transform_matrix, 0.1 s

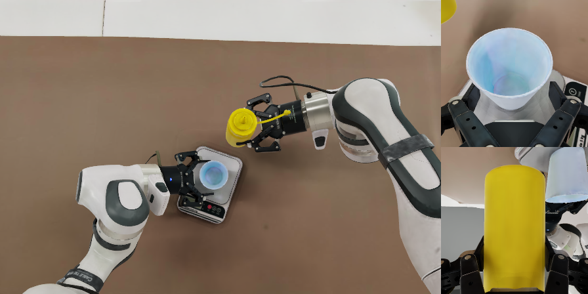R 599 -52 187, -15 91 -38, -99 -16 0, 64. L 486 14 66, 8 -80 -59, -99 -11 1, 88. Camera 458 2 872, 14 -2 -99, 1 -100 2
right matrix: 0.062 -0.986 -0.151 0.599 -0.373 -0.164 0.913 -0.052 -0.926 0.000 -0.378 0.187; gripper: 0.064
left matrix: 0.069 -0.994 0.085 0.486 -0.584 -0.109 -0.805 0.014 0.809 0.006 -0.588 0.066; gripper: 0.088

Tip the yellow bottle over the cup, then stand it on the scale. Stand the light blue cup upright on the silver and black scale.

right matrix: 0.064 -0.986 -0.151 0.600 -0.372 -0.164 0.914 -0.052 -0.926 -0.003 -0.378 0.187; gripper: 0.024
left matrix: 0.061 -0.994 0.085 0.489 -0.573 -0.105 -0.813 0.010 0.817 0.001 -0.576 0.075
